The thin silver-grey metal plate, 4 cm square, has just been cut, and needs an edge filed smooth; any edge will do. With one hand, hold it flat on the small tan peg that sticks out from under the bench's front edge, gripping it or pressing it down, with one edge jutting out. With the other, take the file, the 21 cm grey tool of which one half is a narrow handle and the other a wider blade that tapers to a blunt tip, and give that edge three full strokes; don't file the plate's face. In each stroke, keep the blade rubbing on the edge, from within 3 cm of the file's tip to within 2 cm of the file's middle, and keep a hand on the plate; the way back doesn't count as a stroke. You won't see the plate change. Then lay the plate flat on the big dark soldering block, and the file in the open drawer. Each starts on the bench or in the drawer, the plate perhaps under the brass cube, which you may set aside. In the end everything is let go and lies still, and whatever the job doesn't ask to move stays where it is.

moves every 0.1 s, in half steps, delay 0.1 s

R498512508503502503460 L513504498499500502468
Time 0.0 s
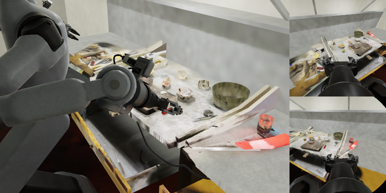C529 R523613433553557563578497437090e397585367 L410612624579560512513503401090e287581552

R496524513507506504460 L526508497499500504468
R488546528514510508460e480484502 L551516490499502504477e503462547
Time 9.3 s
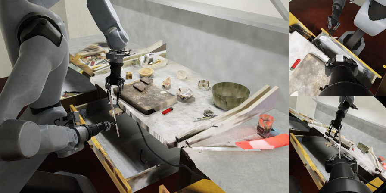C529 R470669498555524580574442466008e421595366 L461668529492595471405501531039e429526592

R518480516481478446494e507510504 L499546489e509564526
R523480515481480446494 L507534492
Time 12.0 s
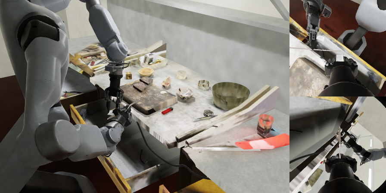C529 R484659513525506597438424520008e440601370 L460679526491595471406501533039e428544600

L507502506
L507502506
R503498509502502501494 L507502506
R509496519502504499494 L507502506
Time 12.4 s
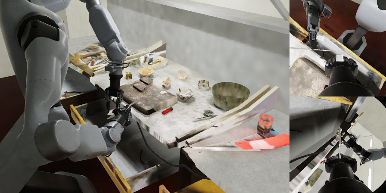C529 R484659514526505597438424520008e440602371 L460679526491595471406501533039e428544600

R509496519502504499494 L507502506
R506498514504504499494 L507502506
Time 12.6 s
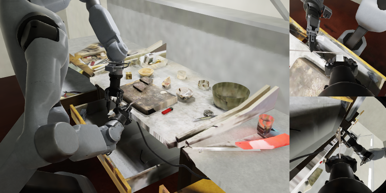C529 R485658516527504596438424521008e439605372 L460679526491595471406501533039e428544600

R500504508 L507502506
R494508505 L507502506
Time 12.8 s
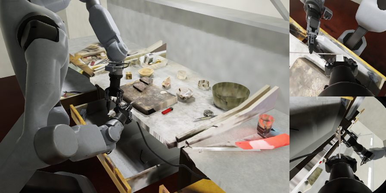C529 R485658517528503596438424520008e438606373 L460679526491595471406501533039e428544600

R484514506 L507502506
R475522507 L507502506
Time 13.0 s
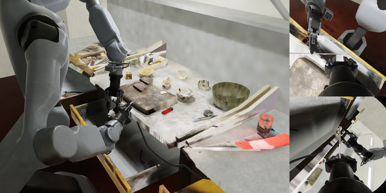C529 R484659518528502596438424520008e437607373 L460679526491595471406501533039e428544600

R469532507502504501494 L507502506
R466536509502506501494 L507502506
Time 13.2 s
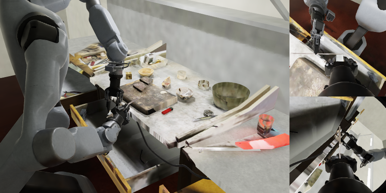C529 R482661519529501596437425520008e435610374 L460679526491595471406501533039e428544600

R459540511504504501494 L507502506
R459540511504504501494 L507502506
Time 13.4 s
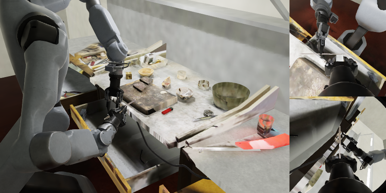C529 R477664520531499595438424520008e431613376 L460679526491595471406501533039e428544600

R460542509502506501494e445536523 L507502506
R462538509502506499494e438534525 L507502506
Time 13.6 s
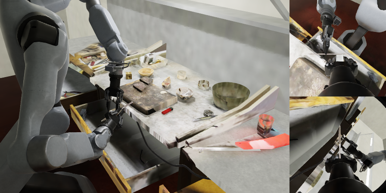C529 R473668521533498595438424520008e426617379 L460679526491595471406501533039e428544600

R472530504 L507502506
R483524501 L507502506
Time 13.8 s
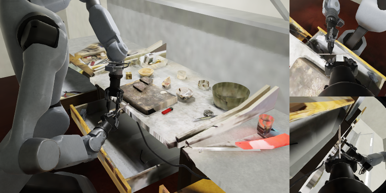C529 R470671522534497594438424521008e422619381 L460679526491595471406501533039e428544600

R491510495 L505502506
R497502491e472500502 L505502506
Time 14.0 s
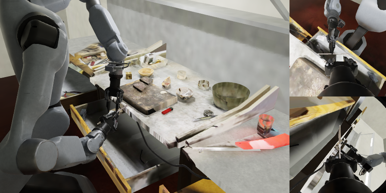C529 R469672522534497594438424521008e420620381 L460679526491595471406501533039e428544600

R529474481e486486490 L507502506
R557450475 L507502506
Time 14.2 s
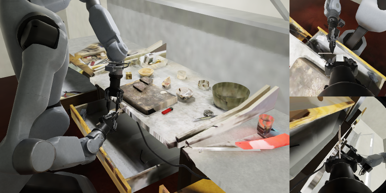C529 R471671520534498594439424521008e420618380 L460679526491595471406501533039e428544600

R572436476 L505502506
R566438480 L505502506
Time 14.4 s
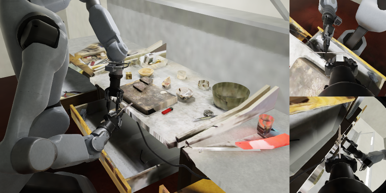C529 R479664518535498594438424521008e422615377 L460679526491595471406501533039e428544600

R545456488 L507502506
R525472495 L507502506
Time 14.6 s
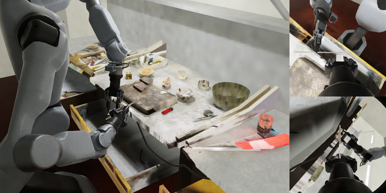C529 R485659516535497594438425521008e425613376 L460679526491595471406501533039e428544600

R509490498 L505502506
R502498499 L507502506
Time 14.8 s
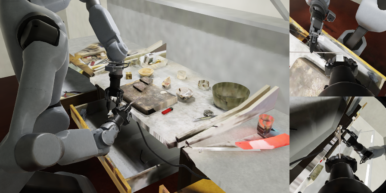C529 R486657516534497594438425521008e426612375 L460679526491595471406501533039e428544600

L507502506
L505502506
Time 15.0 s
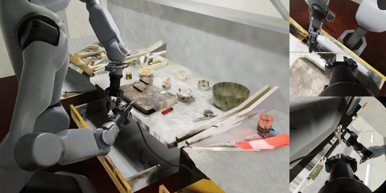C529 R486657516534497594438424521008e426612375 L460679526491595471406501533039e428544600

L507502506
L507502506
L505502506
L507502506
R501502504504504499494 L507502506
R502502509509510498494 L505502506
R497506510506508500494 L505502506
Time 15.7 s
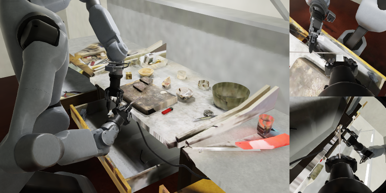C529 R486658517538495593438424521008e424614376 L460679526491595471406501533039e428544600

R494506507 L507502506
R488512507 L507502506
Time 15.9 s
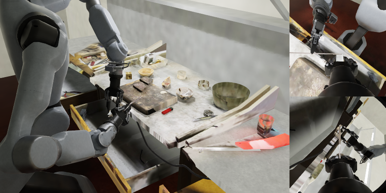C529 R485659517538494592439424521007e423615377 L460679526491595471406501533039e428544600

R479518508502502499494 L505502506
R470526510504504499494 L505502506
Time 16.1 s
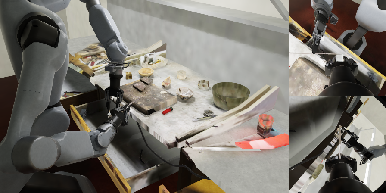C529 R483660518539494592439424521007e421617379 L460679526491595471406501533039e428544600

R465532512504504499494e452528529 L507502506
R461536513504504499494e444530533 L507502506
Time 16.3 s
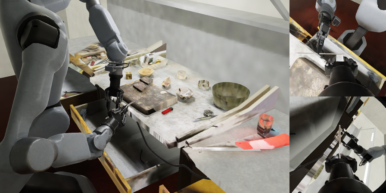C529 R479663519540492591438424520008e417619381 L460679526491595471406501533039e428544600

R462538509502506499493 L505502506
R464536510502506499493 L507502506
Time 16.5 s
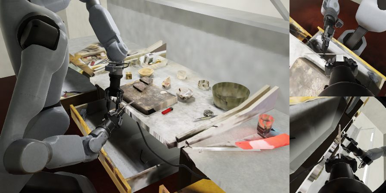C529 R476667520542490590438424520008e412622384 L460679526491595471406501533039e428544600

R463534512504506499494 L507502506
R472528510e445518536 L505502506
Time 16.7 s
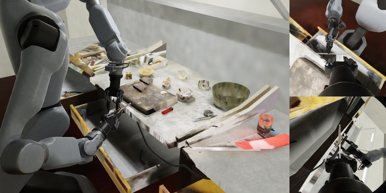C529 R472670521544489589438424521008e408624387 L460679526491595471406501533039e428544600

R479520506e447514530 L505502506
R497506495 L505502506
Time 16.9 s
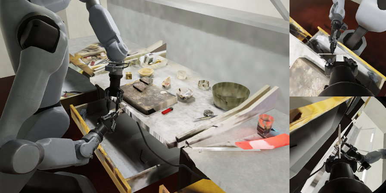C529 R469672522544488589438424520008e404625390 L460679526491595471406501533039e428544600

R503498490 L507502506
R532472483 L507502506
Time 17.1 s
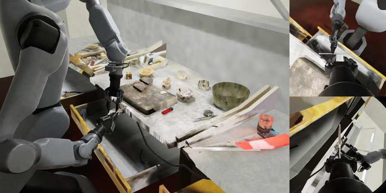C529 R469672521544489589439424521007e402625390 L460679526491595471406501533039e428544600

R557446477e506482479 L505502506
R571430478e513482479 L505502506
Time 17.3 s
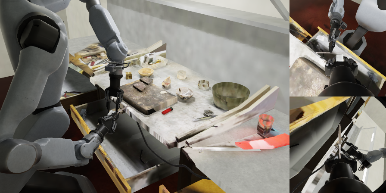C529 R475668519544489589439424521007e403623388 L460679526491595471406501533039e428544600

R571430478 L505502506
R550450486 L507502506
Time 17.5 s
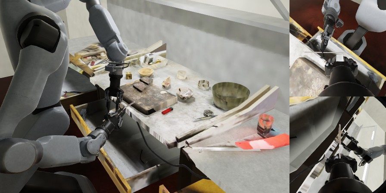C529 R482661517544489589439423521007e405622385 L460679526491595471406501533039e428544600

R529468494 L507502506
R511486499 L505502506
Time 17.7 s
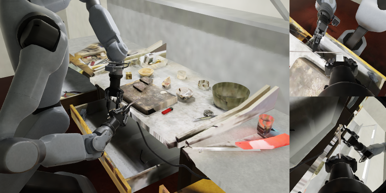C529 R485658516544489589439424521007e407621384 L460679526491595471406501533039e428544600

R506492500 L505502506
R501498502 L505502506
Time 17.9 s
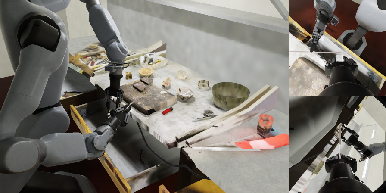C529 R486658516544489589439424521007e407620384 L460679526491595471406501533039e428544600

L507502506
L507502506
L505502506
L505502506
L505502506
L507502506
R501500504504504499494 L507502506
R502500509507508498494 L505502506
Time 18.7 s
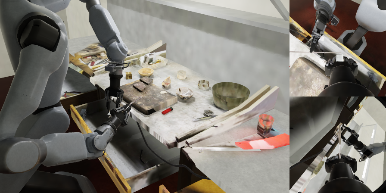C529 R486657516545487588438424520007e406621385 L460679526491595471406501533039e428544601

R495506509504506499494 L505502506
R492508506 L505502506
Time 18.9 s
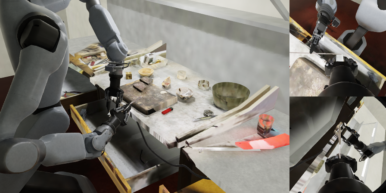C529 R486658517547485587439424521008e405623387 L460679526491595471406501533039e428544601

R484514506 L507502506
R477520506502502499494 L507502506
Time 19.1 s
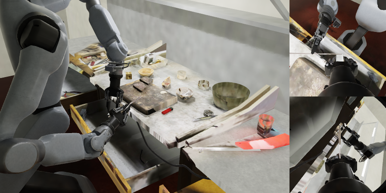C529 R485659518547485587438424521007e404624388 L460679526491595471406501533039e428544601

R468530509504504499494 L505502506
R463536512 L505502506
